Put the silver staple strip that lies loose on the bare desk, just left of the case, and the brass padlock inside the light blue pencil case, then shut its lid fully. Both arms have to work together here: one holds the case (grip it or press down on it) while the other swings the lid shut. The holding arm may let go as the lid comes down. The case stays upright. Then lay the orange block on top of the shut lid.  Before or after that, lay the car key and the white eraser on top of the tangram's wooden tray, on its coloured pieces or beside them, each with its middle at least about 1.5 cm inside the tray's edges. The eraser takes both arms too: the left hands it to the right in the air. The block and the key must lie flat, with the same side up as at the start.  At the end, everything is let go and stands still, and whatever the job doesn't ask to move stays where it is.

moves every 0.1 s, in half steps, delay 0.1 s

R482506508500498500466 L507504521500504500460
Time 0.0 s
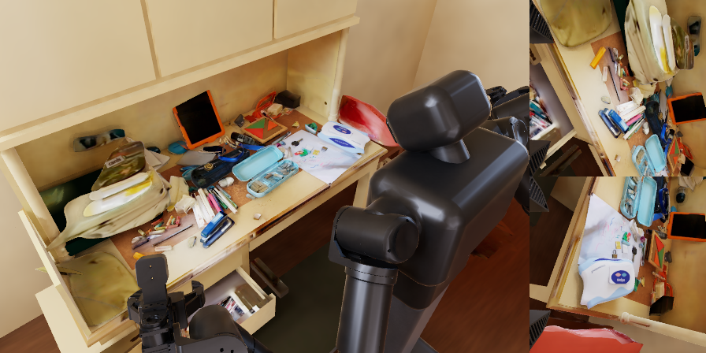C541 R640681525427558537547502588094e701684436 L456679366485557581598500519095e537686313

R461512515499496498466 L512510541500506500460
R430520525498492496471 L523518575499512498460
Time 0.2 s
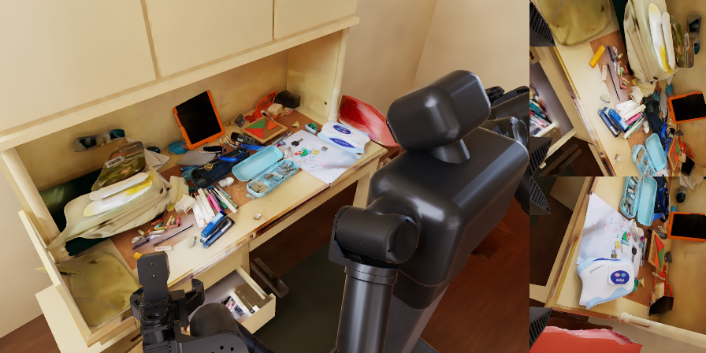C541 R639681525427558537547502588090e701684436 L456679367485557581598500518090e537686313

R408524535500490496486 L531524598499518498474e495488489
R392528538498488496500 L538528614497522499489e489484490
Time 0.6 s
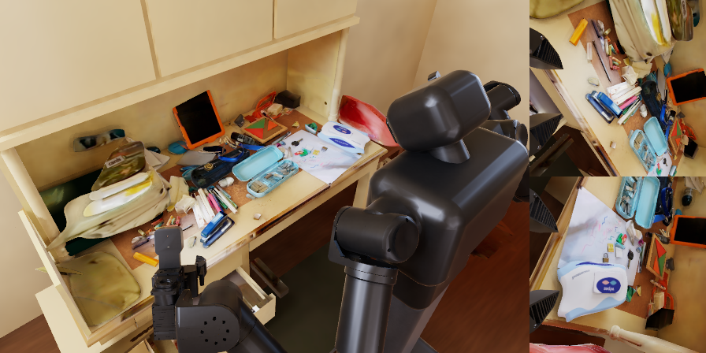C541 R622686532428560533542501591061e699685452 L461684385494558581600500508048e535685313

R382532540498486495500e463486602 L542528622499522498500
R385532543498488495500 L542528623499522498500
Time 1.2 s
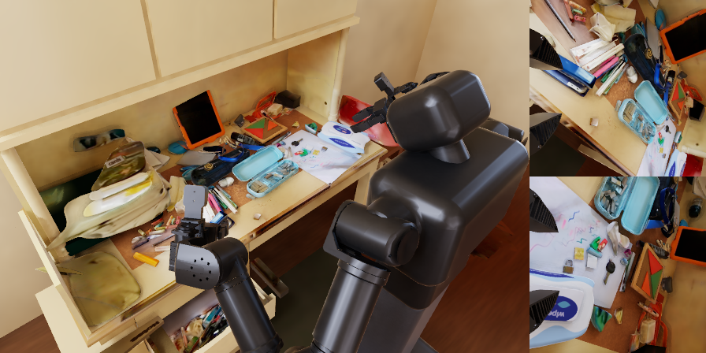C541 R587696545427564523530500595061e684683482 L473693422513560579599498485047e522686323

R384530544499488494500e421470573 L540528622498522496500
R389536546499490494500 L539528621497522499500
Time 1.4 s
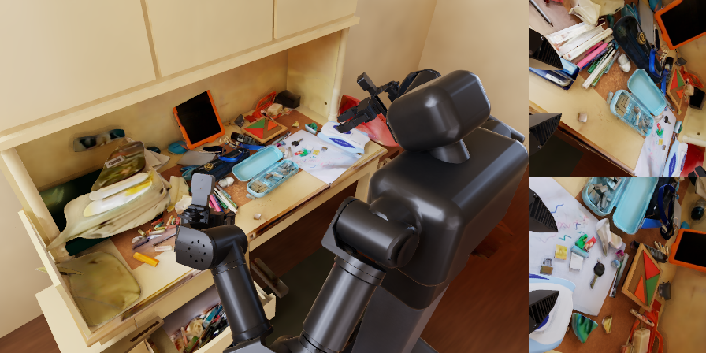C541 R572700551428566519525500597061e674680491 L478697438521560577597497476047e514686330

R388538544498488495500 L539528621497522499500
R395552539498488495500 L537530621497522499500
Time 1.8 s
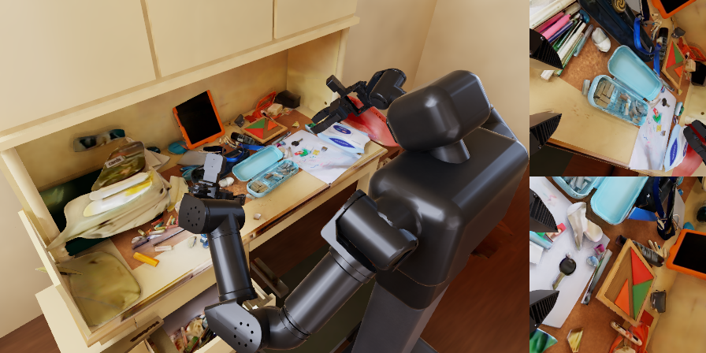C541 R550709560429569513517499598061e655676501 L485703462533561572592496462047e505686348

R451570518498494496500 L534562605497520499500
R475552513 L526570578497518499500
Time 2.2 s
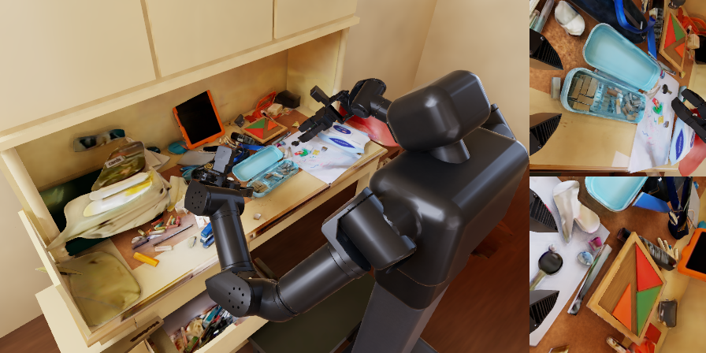C541 R541721564430571510514500599061e645676502 L491715481542561567586495450047e503687365

R497504499 L505530515
L501512506
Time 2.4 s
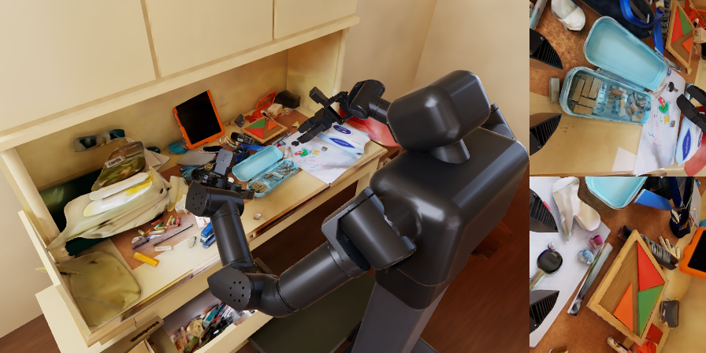C541 R540723564430571510514500599061e644676502 L492720483544562565585494448047e504688368

L502506504
hold
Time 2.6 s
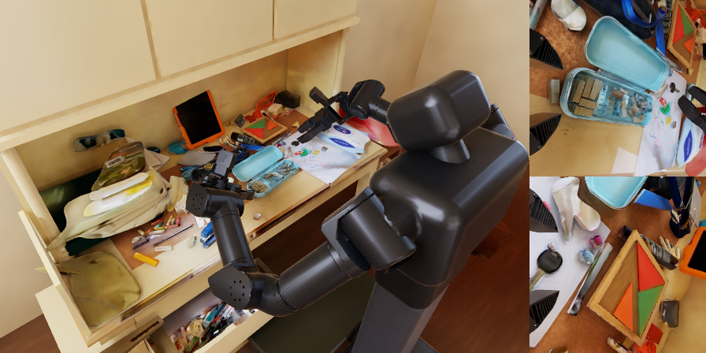C541 R540723564430571510514500599061e644676502 L492721484544562565585494448047e504688368

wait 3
R486512498 L509514511507506501500
R473526494 L521528521514512502500
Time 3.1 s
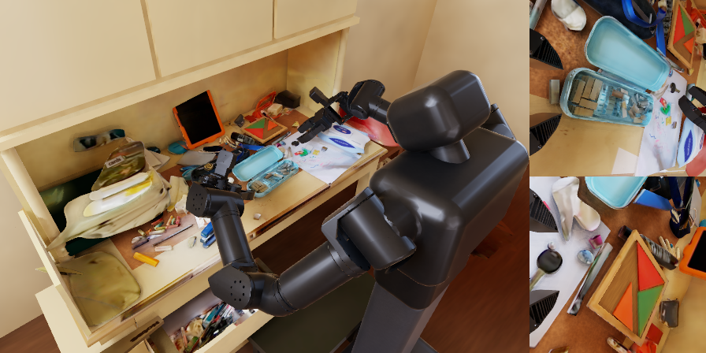C541 R540723564430570510514500599061e644676502 L492721484544561566585495447047e505688369

R478532495 L521540517510510502500
R487528501 L514538511504506500500
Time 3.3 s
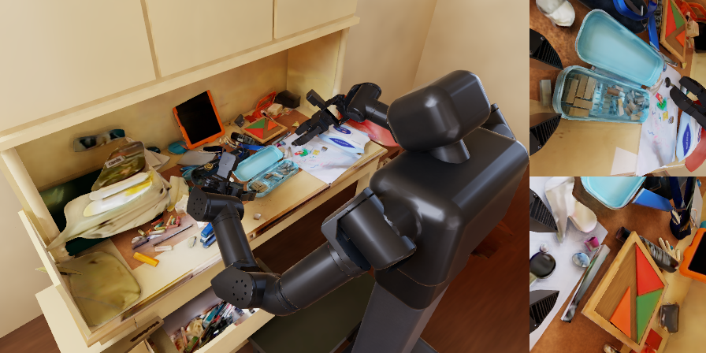C541 R538725563429570510513500599061e642677501 L494723486546558567583499444047e506689370

R494522505 L508526507
R495518502 L504522505
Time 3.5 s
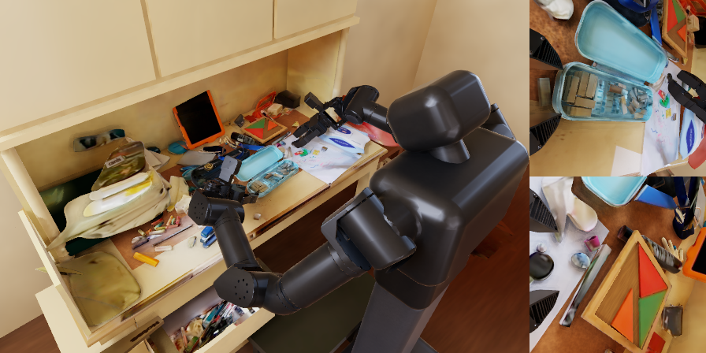C541 R536728563430570510513500599061e640677501 L495727488547557567581500442047e507691371

R498510501499500498460 L503512501500500500472
R501504502499500498460 L502504499498500501472
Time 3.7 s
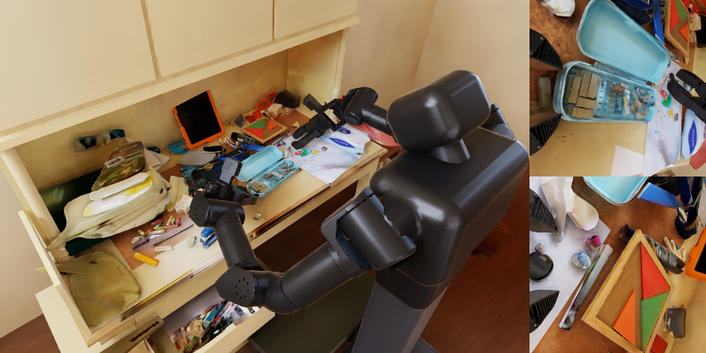C541 R535730563430571509513500599057e639678500 L496729488548557567581500442044e508691372

R501500502500500500464 L502502499500500500479
R501502502500500500476 L500502500500500500488
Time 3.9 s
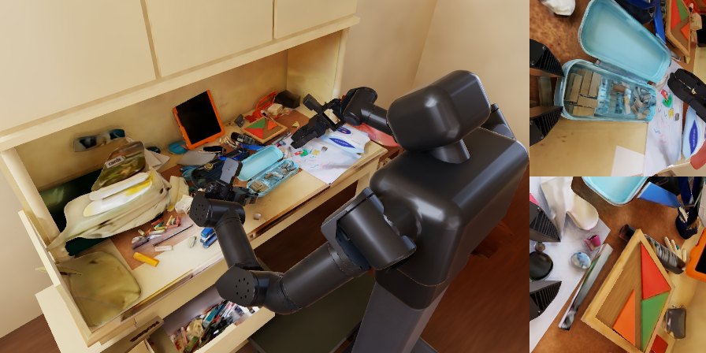C541 R535730563430571509513500599042e639678500 L496729488548557567581500442032e508691372

R500502500500500500476 L500502500500500500488
R503502501499500498476 L500502500500500500488
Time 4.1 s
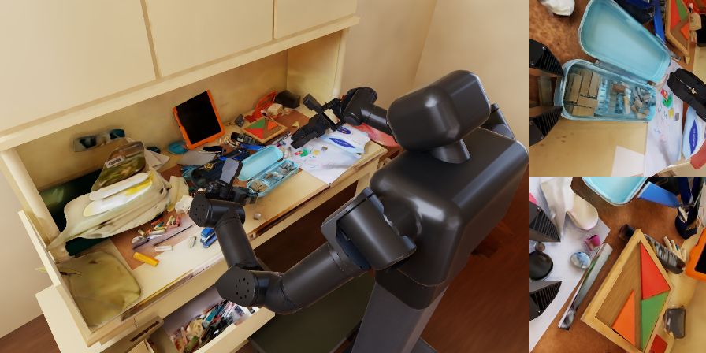C541 R535730563430571509513500599042e639678500 L496729488547557567581501442032e508691372

hold
hold
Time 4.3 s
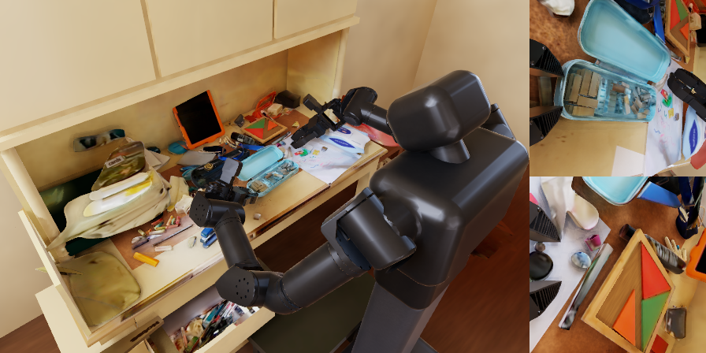C541 R535730563430571509513500599042e639677500 L496729489548557567581501442032e508691372

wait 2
R500480500 L493480494
R500460500 L486458489
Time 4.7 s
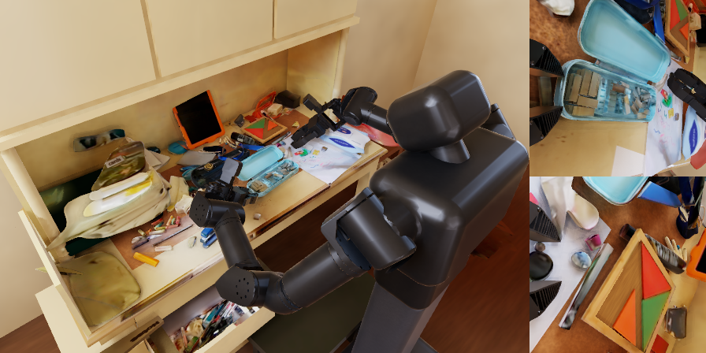C541 R535730563430571509513500599042e639677501 L496729488548557567581500442032e508691371

R485426505502506504490 L493422503497502503490
R474404511503514507490 L505400520495504504490
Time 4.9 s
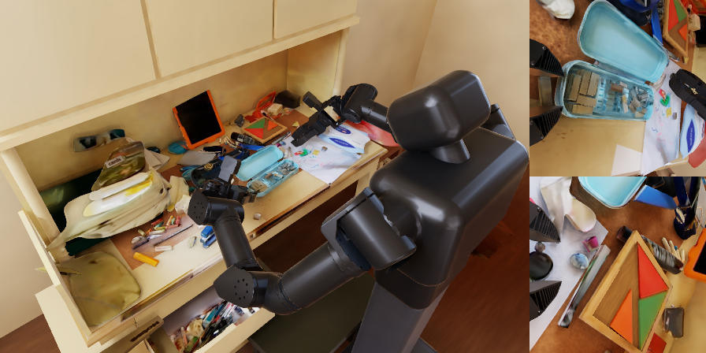C541 R536727563431572509513500599042e639676501 L495726487548558566581500442032e507690371

R435416521505520511490 L542426560495510509490
R401442529503526512490 L572472586493512510490
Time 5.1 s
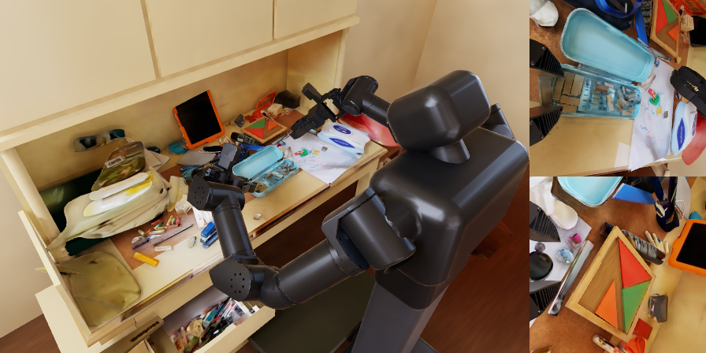C541 R532717566430570516521499598042e635675502 L496716490547561564581499441032e505687375

R389476530500528511490 L581520582492512506490
R392494538501530508490 L557546562492508506490
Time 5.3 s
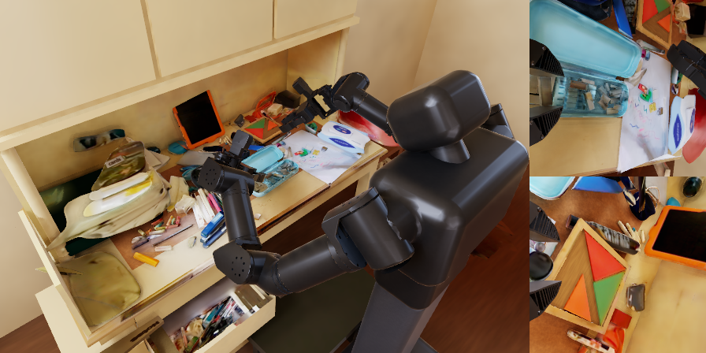C541 R524713568429568521528499596042e628674501 L502714497548563561579500438032e505686382

R411516531501526506490 L529552531494506505490
R427528522501520506490 L511542510
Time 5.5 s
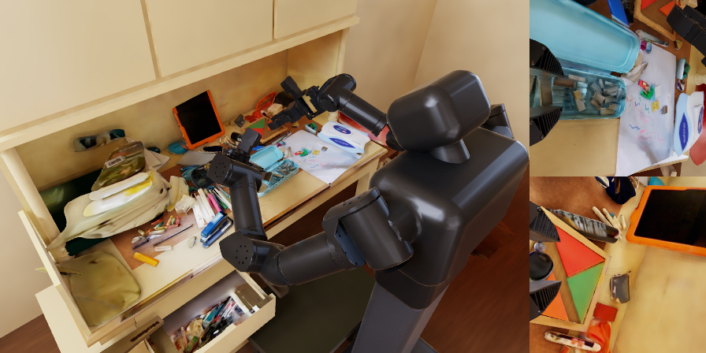C541 R510712572430565531540499592042e614670498 L509720505549566557576499435032e508686389

R466534517500512504490 L496528502
R489532505 L502522499
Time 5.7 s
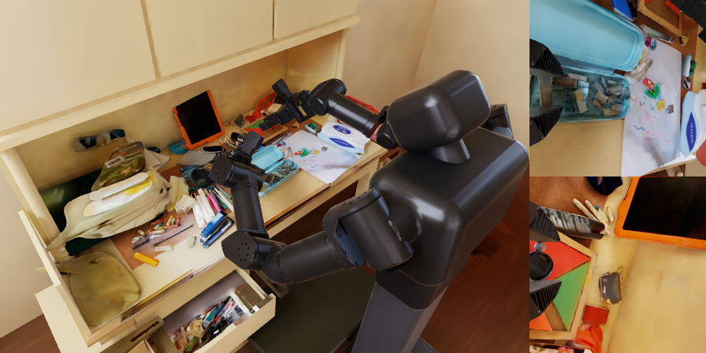C541 R504716574431563536546499589042e606667495 L509724505548567556576500435032e509686391

R501524506 L503510501
R498516501
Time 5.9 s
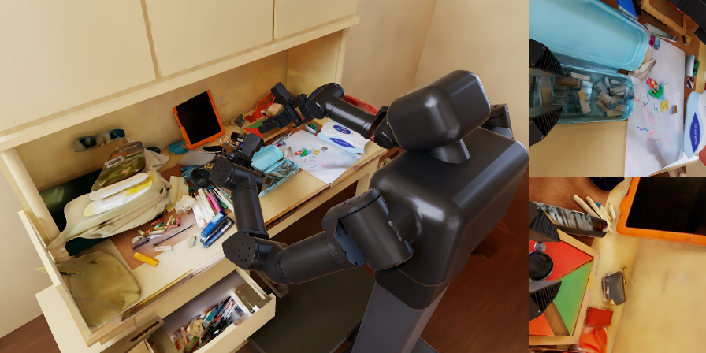C541 R504719575431563536547500588042e604666494 L510726505548567556576500435032e509686391

R498504501
Re503492507
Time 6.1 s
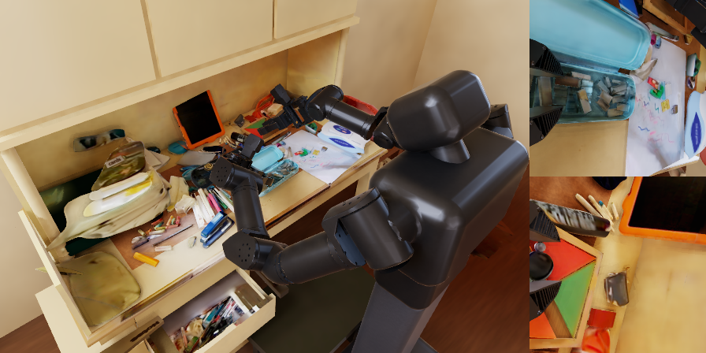C541 R504721575431563536547500588042e604665494 L510726505548567556576499435032e509686391

R498496501
R503496507
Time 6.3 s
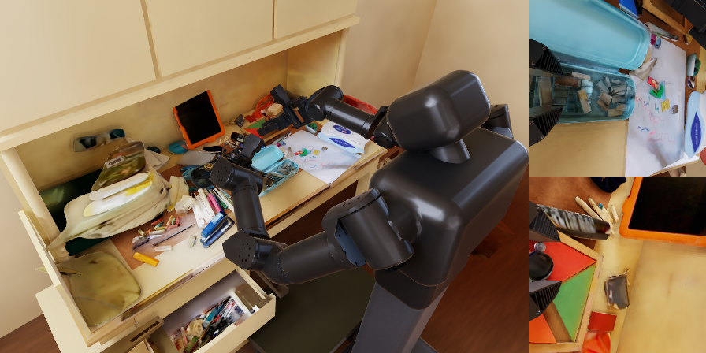C541 R503721574431563536547501589042e604665495 L510726505549567556576500435032e509686391

R500496504
R499496503
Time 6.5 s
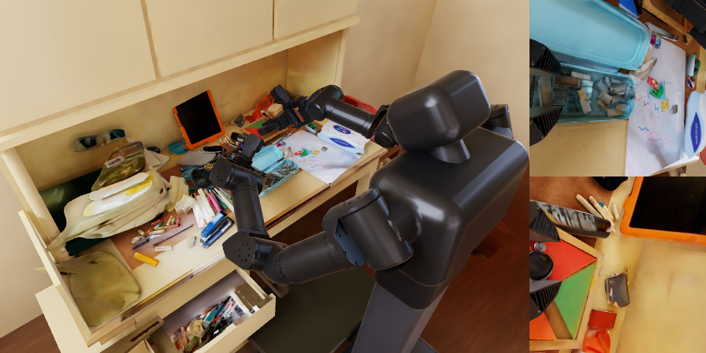C541 R503721575431563536547500588042e604665495 L510726505549567556576500435032e509686391

hold
hold
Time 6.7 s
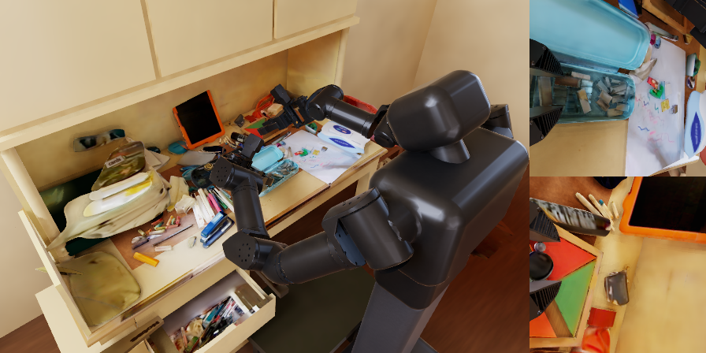C541 R503720575431563536547500588042e604665495 L510726505549567556576500435032e509686391

hold
hold
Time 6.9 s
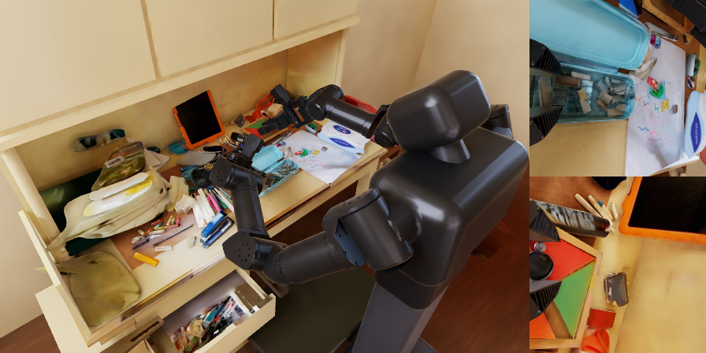C541 R503720575431563536547500588042e604665495 L510726505549567556576500435032e509686391

hold
R501500502500500500514 L500500500500500500514
R501500502500500500512 L500500500500500500508
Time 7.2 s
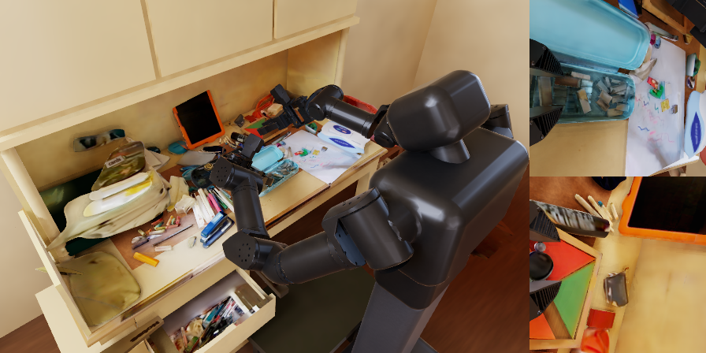C541 R503720575431563536547500588042e604665495 L510726505549567556576500435033e509686391

R502500499500500500509 L500500500500500500505
hold
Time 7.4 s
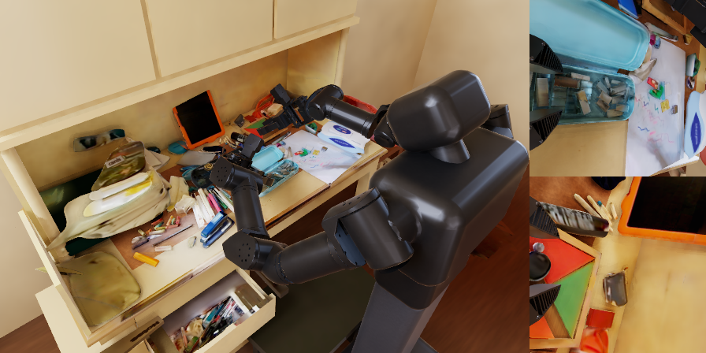C541 R503720575431563536547500588050e604665495 L510726505548567556576500435039e509686391

hold
hold
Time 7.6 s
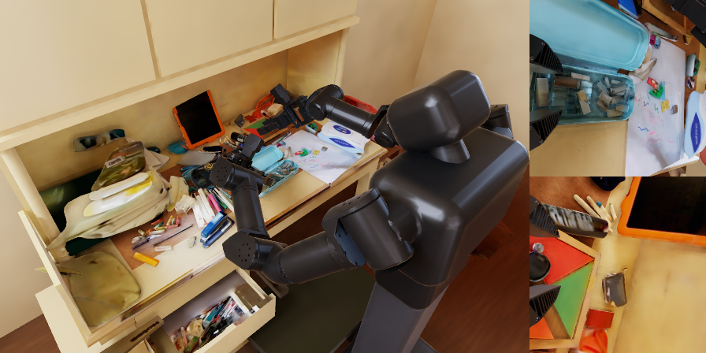C541 R503720575431562536546500589051e605665495 L510726505548567556576500435039e509686391

hold
R505480498 L499476498
R510456493 L499452498
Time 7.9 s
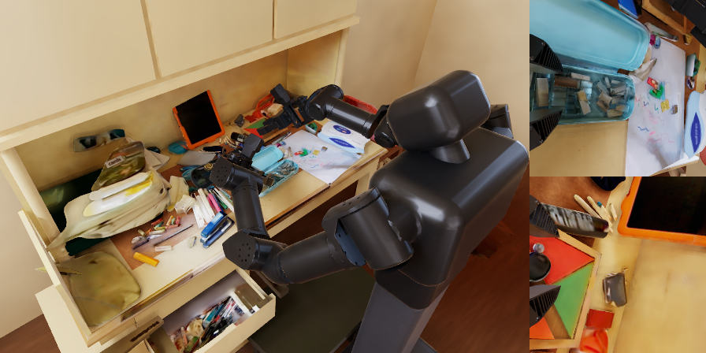C541 R503720575431563536546500589051e605665495 L510726505548567556576500435039e509686391

R528442485506480489483 L485434463503488501500
R546446475509458476483 L476432427504478500500
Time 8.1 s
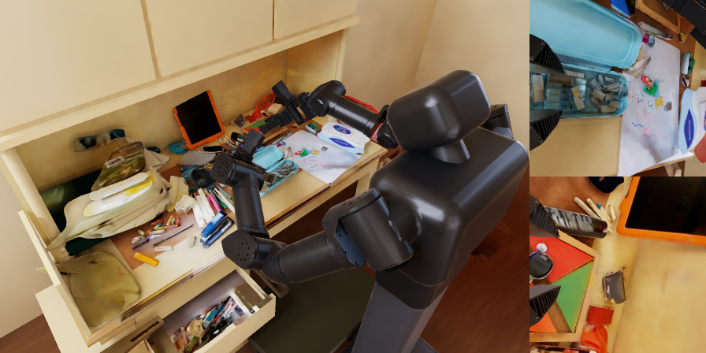C541 R505716573432564534544499590050e608666497 L510720504548567556577499436039e508686389

R564462482513452470487 L473462391504476498500
R568476480515452469495 L475486377504474498500
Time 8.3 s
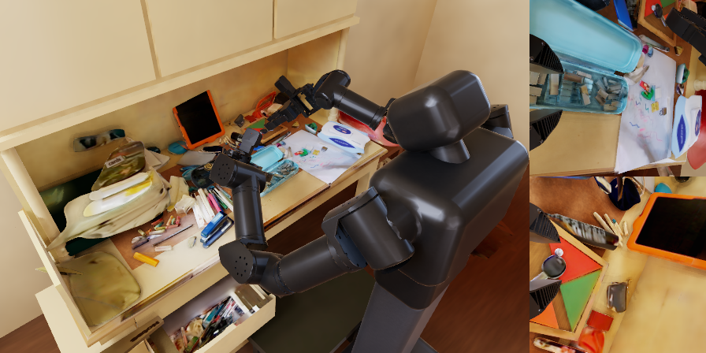C541 R511711571433570525528494596038e614664501 L507714495543566561582500442039e507688380

R576494479514452467500 L471508368502472499500
R575498477514450467500 L474516369502474499500
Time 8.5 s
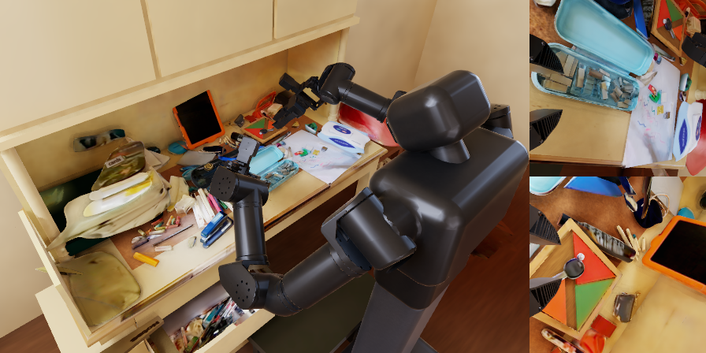C541 R517710569436575518515489598035e619662504 L505713486538566565586500449039e508691370

R574500480514450467500 L474530384501476497500
R576504479514450467500 L477538401501478497500
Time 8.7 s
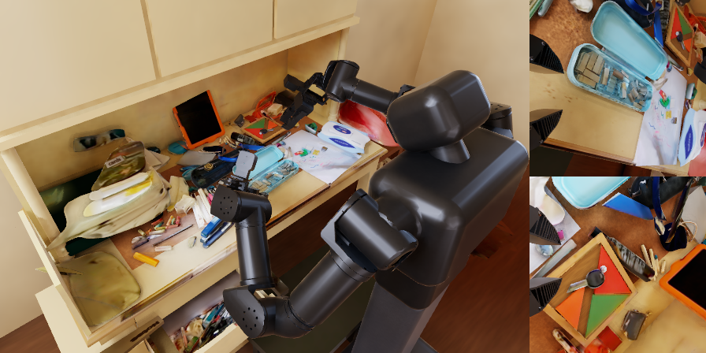C541 R527710566445583508490484598035e626657508 L501715470531565570591501459039e513695354

R576504479512450468500 L487536433499486498500
R578504478511450466500 L493532459499494498500
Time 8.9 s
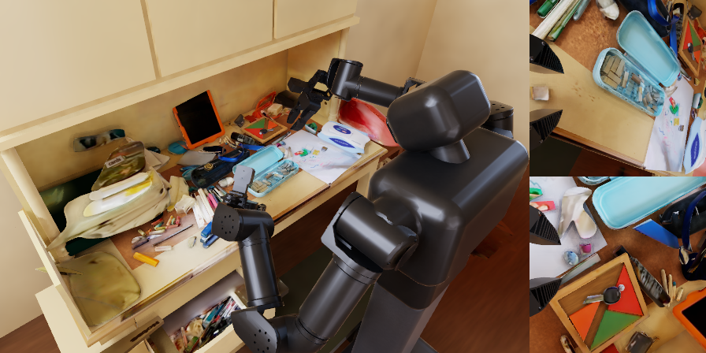C541 R535710563454589502470482594035e631654510 L500719462527564572594500465039e518696346

R577506481512450468500 L494514483
R576510479512450468500 L497506493
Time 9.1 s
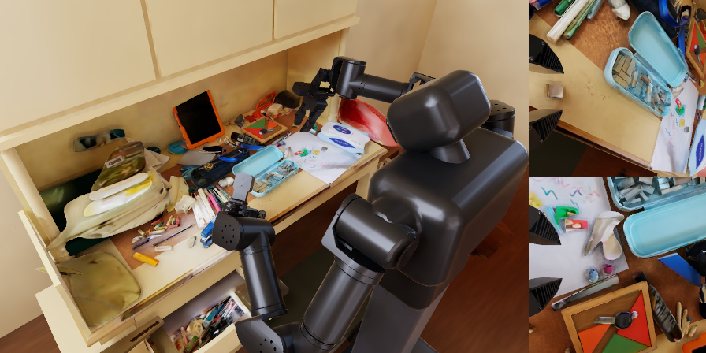C541 R543711561465593498452483586035e635651512 L499721459526564572594500466039e520697342

R576520479512452468500
R572524479510450469500
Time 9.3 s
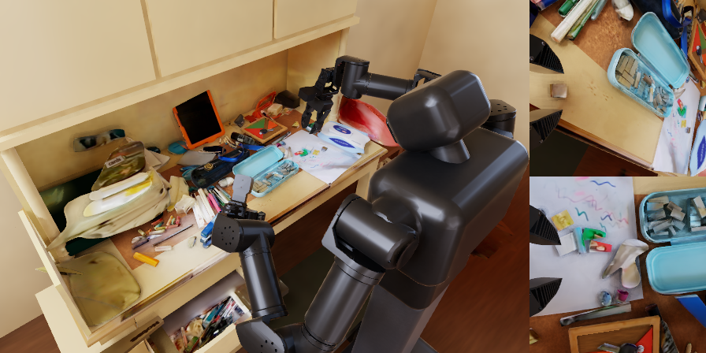C541 R551712559476597497435486575035e638649513 L499721458526564572594500467039e521697342

R566536481510450469500
R560546486510452469500
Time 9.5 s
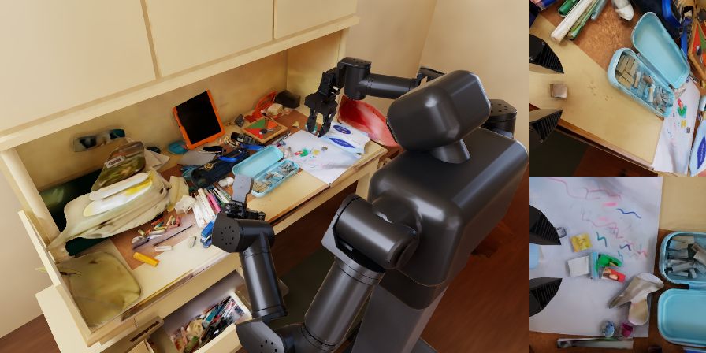C541 R559715556488599497421492561035e640648513 L499721458526564572594500467039e521697342

R542542490506472480500
R524530494503490492500
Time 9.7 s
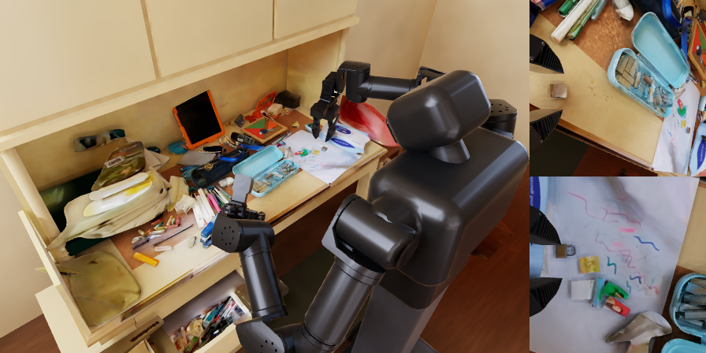C541 R564720555498600499413498549035e641648513 L499721458526564572594499467039e521697342

R509516496
R503508497
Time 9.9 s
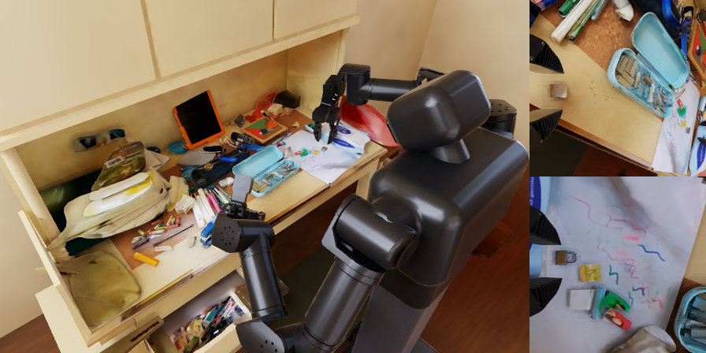C541 R566722555500600500412500547035e641649513 L499721458526564572594499467039e521697342

hold
hold
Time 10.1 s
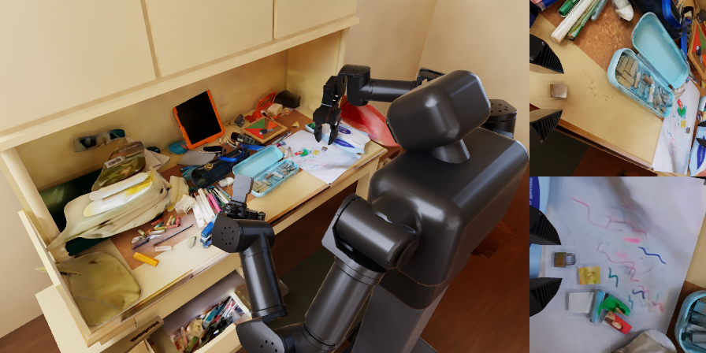C541 R566723555500600500411500546035e642649513 L499721458526564572594499467039e521697342

R500518496500502500500 L503514512500502500500
R502534495500506500500 L509528525501506502500
R502536495 L511534524
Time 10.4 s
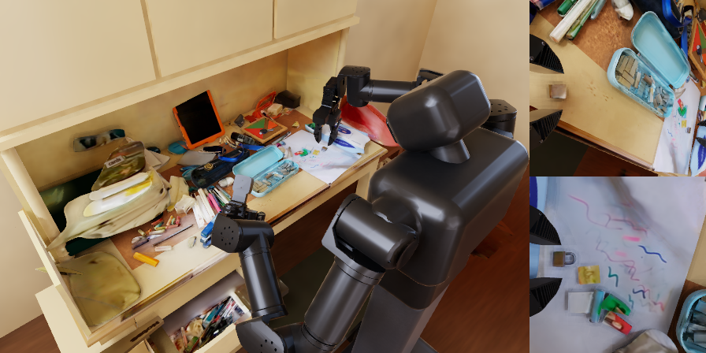C541 R566724555499600500412499547035e642649513 L499722459526564572594500466039e521697342

R499530494 L510530517498504501500
R499522498 L506524513
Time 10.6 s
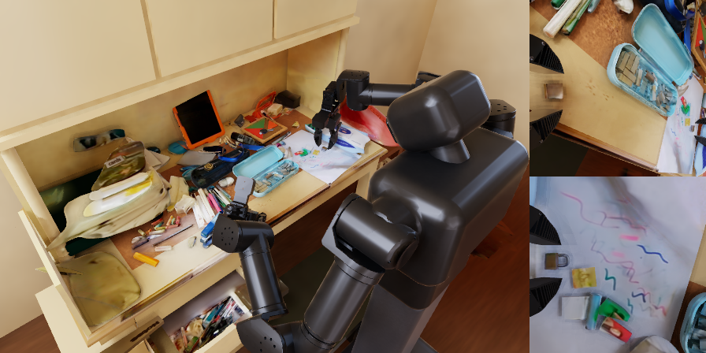C541 R567728554500600500413500548035e641651512 L500726462527564571593500464039e521697344

R502518499 L502518510
R500510500500502500473 L502510505499500498469
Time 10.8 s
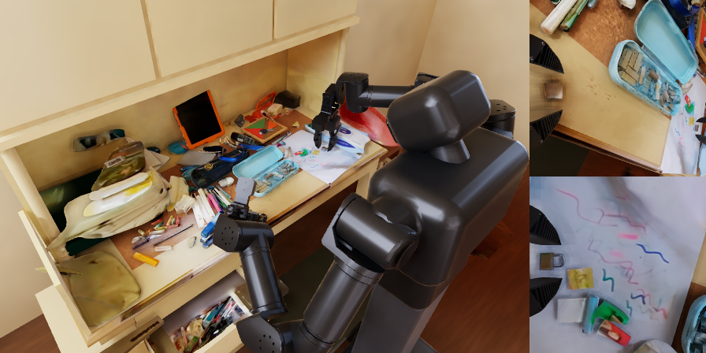C541 R567730554500600500413500549035e641652512 L501728463528565571593500463039e521698345

R499504498500500500473 L501504502499500498469
R499502498500500500480 L501500502502500499477
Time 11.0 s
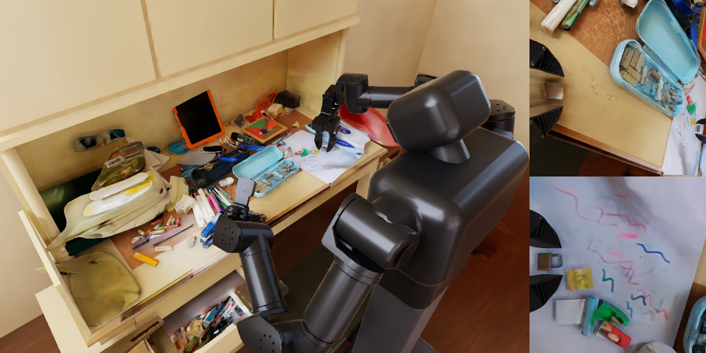C541 R567731554500600500413500549024e641652512 L501729463528565571593500463024e521698345

R499500498500500500489 L501500502502500499492
R499500498500500500489 L503502501500500500492
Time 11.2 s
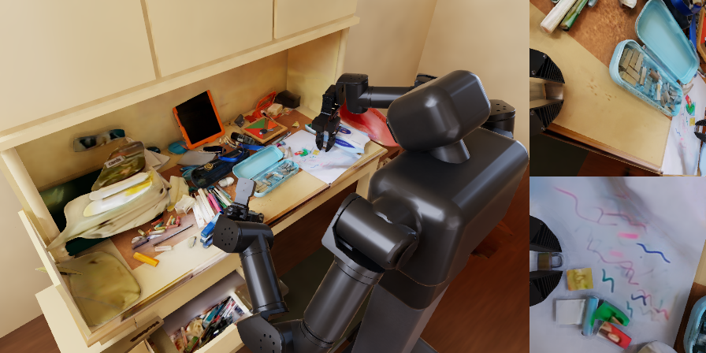C541 R567731554500600500413500549019e641652512 L501729463528565571593500463018e521698345

R497500499500500500489 L501500502500500500492
R500500500
